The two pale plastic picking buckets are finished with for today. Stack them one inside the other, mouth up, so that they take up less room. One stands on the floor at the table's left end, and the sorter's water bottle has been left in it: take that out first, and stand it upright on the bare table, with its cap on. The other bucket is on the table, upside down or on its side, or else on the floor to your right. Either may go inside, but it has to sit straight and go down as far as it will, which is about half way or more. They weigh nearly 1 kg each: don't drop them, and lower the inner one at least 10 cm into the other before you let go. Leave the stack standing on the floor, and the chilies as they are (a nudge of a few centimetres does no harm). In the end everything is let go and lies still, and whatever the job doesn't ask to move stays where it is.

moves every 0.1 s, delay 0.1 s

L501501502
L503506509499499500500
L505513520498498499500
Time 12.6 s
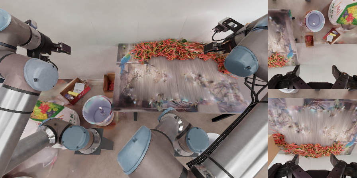C562 R597610359502587550400502500087 L410611359498588548400498500088

L509522534497496498500
L512534548496495497500
L515547561495493497500
L516562572494492496500
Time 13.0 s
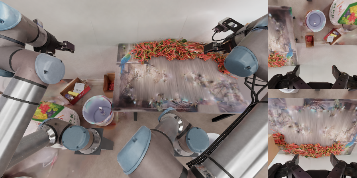C562 R597610359502587550400502500087 L412616366498589546400499497088

L516577580493490496500
L515594585492489495500
L511577566493491496500
L508591566493490496500
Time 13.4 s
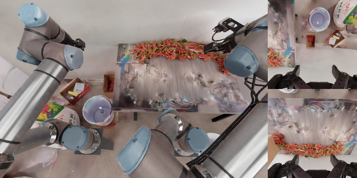C562 R597610359502587550400502500087 L416636387498591540401502489088

L505606564492489495500
L503587550494491496500
L501607551493490495500
L498625548492488495500
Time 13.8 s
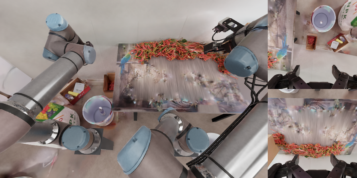C562 R597610359502587550400502500087 L417658401498594535402505480088

L497603536493490496500
L494623533492489496500
L490640524491487495500
L491615517493490496500
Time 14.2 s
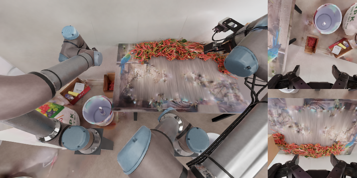C562 R597610359502587550400502500087 L417682409498596529404507472088

L488633509492488495500
L484646497491487495500
L487618494493489496500
L484632483492488496500
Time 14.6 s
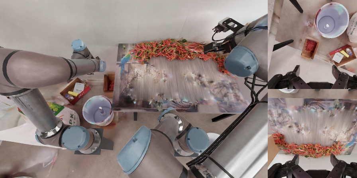C562 R597610359502587550400502500087 L414713413499597523408508463088

L481640470491487496500
L485613473493489496500
L483622460492488496500
L482626448492487496500
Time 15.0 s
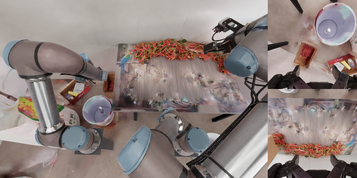C562 R597610359502587550400502500087 L409748407501599516413508452088

L485599455493490497500
L484605444493489496500
L484604435492488496500
L484607425492487496500
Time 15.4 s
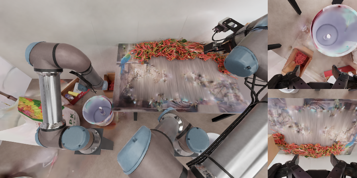C562 R597610359502587550400502500087 L406771396502599510417508445088

L488583439494490497500
L489578435494490497500
L490570435494491497500
L491565433494491497500
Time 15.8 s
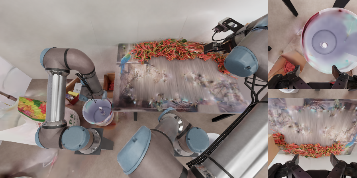C562 R597610359502587550400502500087 L403795379505600505423507436088

L492558436495492498500
L494547445496493498500
L496534458497495499500
L498522473498497499500
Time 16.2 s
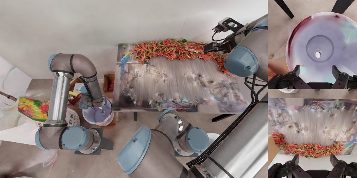C562 R597610359502587550400502500087 L401807366506600501427505431088

L499513484
L499507491
L500503496
L500502498
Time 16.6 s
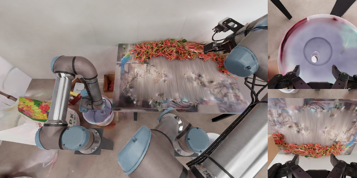C562 R597610359502587550400502500087 L401811361507600500429505430088

hold
hold
hold
hold
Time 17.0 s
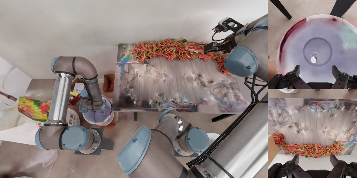C562 R597610359502587550400502500087 L401812360507600500429505430088

hold
L500509503
L500534507500500502500
L500567509500500504500
L501596508500500506500
L501608505500500507500
L501597501500500506500
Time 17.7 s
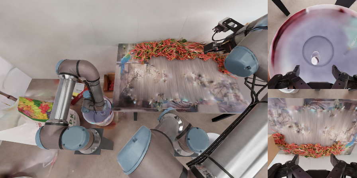C562 R597610359502587550400502500087 L401828363504600500429503430088

L500570498500500504500
L500543498
L500523498
L500511499
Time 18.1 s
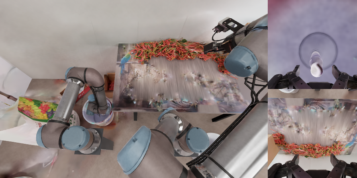C562 R597610359502587550400502500087 L401844362501600500429500430088

L500505499
L500502500
hold
hold
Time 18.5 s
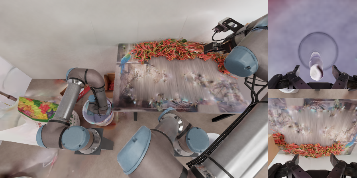C562 R597610359502587550400502500087 L401845362501600500429500430088

hold
hold
L500499500500500500460
L500499500500500500460
L500499500500500500460
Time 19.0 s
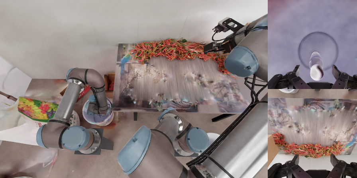C562 R597610359502587550400502500087 L401846362500600500429500430088

hold
L500499501500500500460
L500500501500500500460
L500500501500500500460
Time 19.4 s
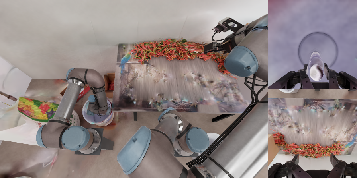C562 R597610359502587550400502500087 L401845362500600500429500430048

L500500500500500500460
L500500500500500500464
L500500500500500500468
L500500500500500500468
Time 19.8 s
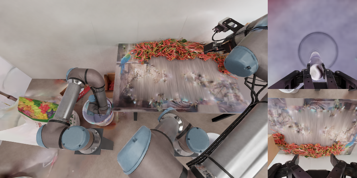C562 R597610359502587550400502500087 L401845362500600500429500430032

L500500500500500500468
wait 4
L500487500
L500473500
L500449500
L500429500
L501415500
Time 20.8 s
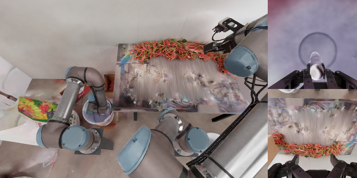C562 R597610359502587550400502500087 L401840362500600500429500430032

L501406499
L501426499
L501424498
L501421498
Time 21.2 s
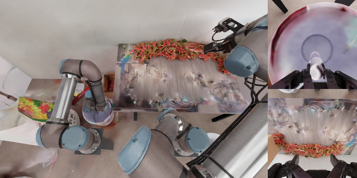C562 R597610359502587550400502500087 L401819363500600500429500430032

L502413500
L504406502
L504427502
L507425504
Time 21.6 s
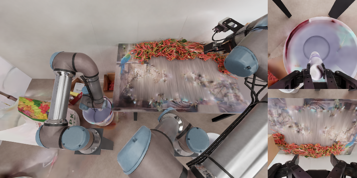C562 R597610359502587550400502500087 L402800363500600500429500430032

L509423506
L513416511
L517410514
L514430511
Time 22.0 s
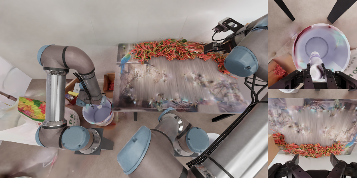C562 R597610359502587550400502500087 L404781365500600500429500430032

L518429514
L520427517
L525421522
L529415526
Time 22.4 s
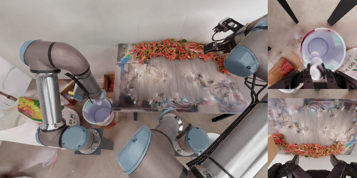C562 R597610359502587550400502500087 L408763369500600500429500430032

L524434521
L526432523
L527430524
L530423527
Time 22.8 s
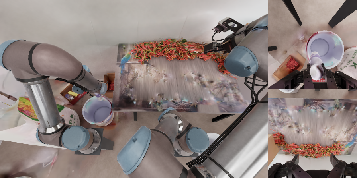C562 R597610359502587550400502500087 L414745375500600500429500430032

L533417530
L526434523
L526432524
L527430524
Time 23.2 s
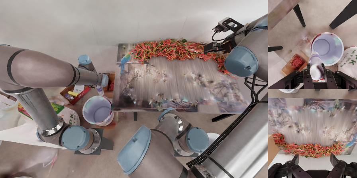C562 R597610359502587550400502500087 L421728381500600500429500430032

L530423527
L524438522
L526434523
L527431524
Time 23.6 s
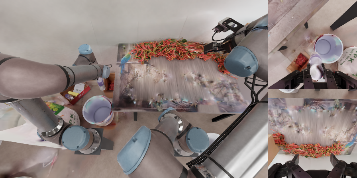C562 R597610359502587550400502500087 L427711387500600500429500430032

L530423527
L525438522
L526434523
L527431525
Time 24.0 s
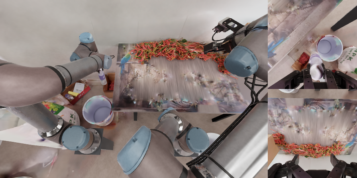C562 R597610359502587550400502500087 L434693394500600500429500430032

L530423528
L525438522
L526434524
L531435527500506500490
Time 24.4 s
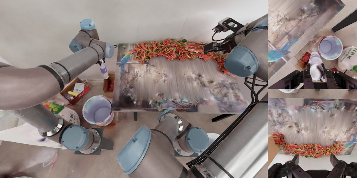C562 R597610359502587550400502500087 L440679399500600500429500430032

L536432533500512500490
L541438538500520500490
L543447540500526500490
L544454541500530500490
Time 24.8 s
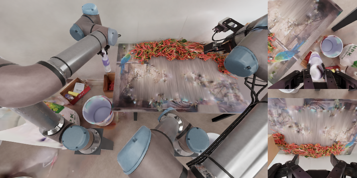C562 R597610359502587550400502500087 L447663407500600500423500436032

L544459541500532500490
L543462541500534501490
L543463541500534501490
L543464541500535501490
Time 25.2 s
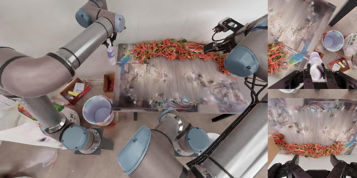C562 R597610359502587550400502500087 L459651418500600500408500461032

L543465541500535500490
L542467539500534500490
L540468537500532500490
L534473532500527500490
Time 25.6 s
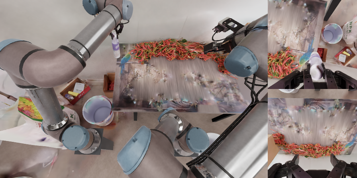C562 R597610359502587550400502500087 L468644427500600500401500485032

L529477527500523500490
L520485519500516501490
L513491512500510501490
L507496507500506501490
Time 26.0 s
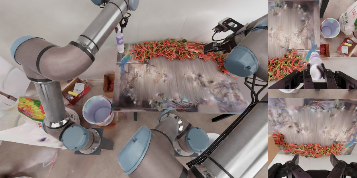C562 R597610359502587550400502500087 L475638433500600500400500505032

L504499503499503500490
L502500502
hold
hold
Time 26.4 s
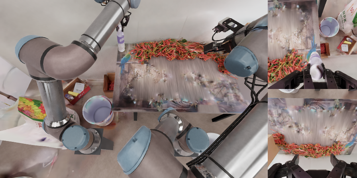C562 R597610359502587550400502500087 L476637434499600500400499509032

hold
hold
hold
hold
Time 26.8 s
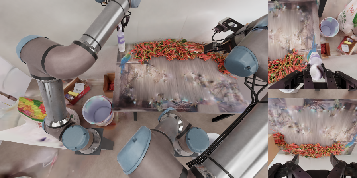C562 R597610359502587550400502500087 L476637435500600499400500509032

hold
L500509501
L500533503
L500562504
L499588502
L497598499
L496588496
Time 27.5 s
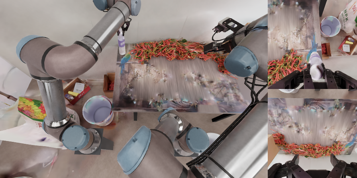C562 R597610359502587550400502500087 L476649436500600499400500509032

L496564496
L497540496
L498522498
L499511499
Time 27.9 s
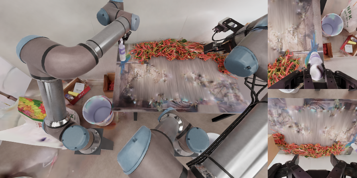C562 R597610359502587550400502500087 L476667435500600499400500509032

L499505499
L500503500
hold
hold
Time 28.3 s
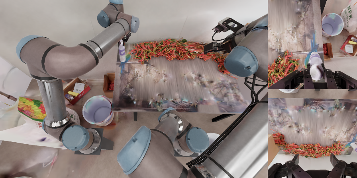C562 R597610359502587550400502500087 L475668435500600499400500509032

hold
L500500500500500500540
L500499500500500500540
L500499500500500500540
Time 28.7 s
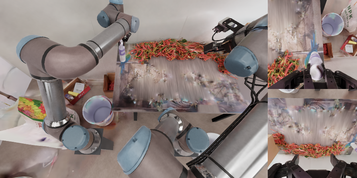C562 R597610359502587550400502500087 L475668435500600500400500509032

L500498499500500500540
L500488500500500500540
L500478500500500500534
L500460500500500500520
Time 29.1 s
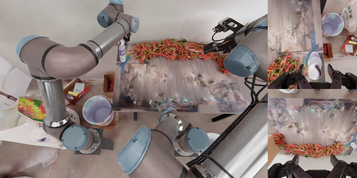C562 R597610359502587550400502500087 L475668434500600499400500509070

L500445500501500500516
L500437500501500500509
L500435499
L500441499
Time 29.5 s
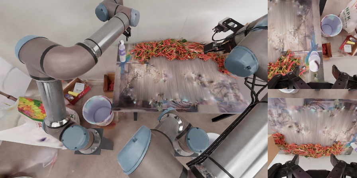C562 R597610359502587550400502500087 L475656435500600499400500509088

L500448499
L500462499
L501475499
L501484500
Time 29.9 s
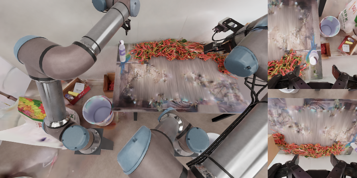C562 R597610359502587550400502500087 L475646435500600500400500509088

L501491500
L501494500
L501496500
L501497499
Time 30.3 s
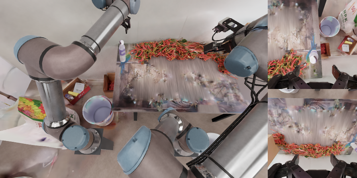C562 R597610359502587550400502500087 L475643435500600500400500509088

L500498499
hold
hold
hold
hold
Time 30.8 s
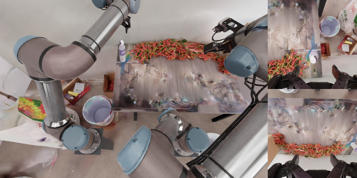C562 R597610359502587550400502500087 L475643434500600500400500509088

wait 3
R504501501
R517505505499503500500
R537512510498506500500
R564521514497510501500
R592533516496514501500
R619546514494518502500
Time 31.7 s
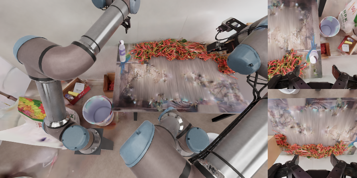C562 R604612361504587549400502504087 L475643434500600500400500509088

R600540509495515502500
R618551502494517502500
R637564491494520503500
R613554489495517503500
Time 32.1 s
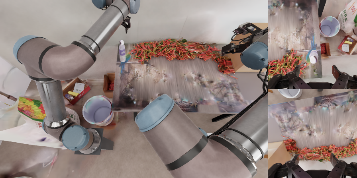C562 R630622364509589544402501518087 L475643434500600500400500509088

R634571475494520504500
R600555477495515503500
R622575459494520504500
R593559465495515503500
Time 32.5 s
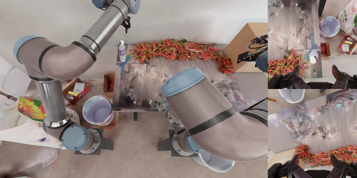C562 R660637360513592538405500532087 L475643434500600500400500509088

R616582443494520504500
R589565452496516503500
R609591426495521505500
R582572440496516504500
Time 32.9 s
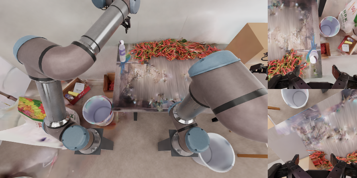C562 R688656349515594531412499547087 L475643434500600500400500509088

R598599411495521505500
R573578428496516504500
R583605397495521506500
R561582418496516505500
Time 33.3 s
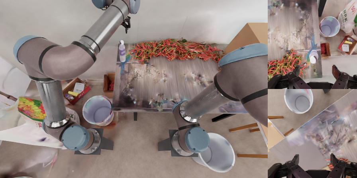C562 R707674333516595526419498559087 L475643434500600500400500509088

R565609388495521506500
R546585411496517505500
R545612382496521506500
R530587408497517505500
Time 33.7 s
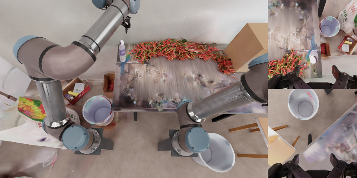C562 R724699308515597519431497572087 L475643434500600500400500509088

R524612381496521507500
R514587408497516506500
R505610384497520507500
R499585411498516505500
